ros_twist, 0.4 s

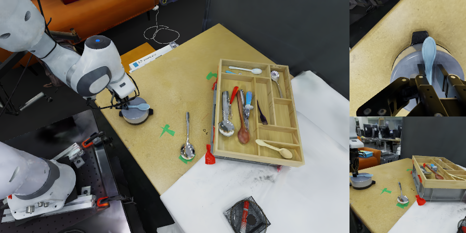R 342 201 75, 0 0 -100, 48 88 0, 23. Camera 348 -286 791, 20 42 -88, 90 -43 0

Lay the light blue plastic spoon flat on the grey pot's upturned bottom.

twist: {linear: {x: -0.025, y: -0.016, z: 0.053}, angular: {x: 0.00, y: 0.00, z: 0.00}}
gripper: {position: 0.040}
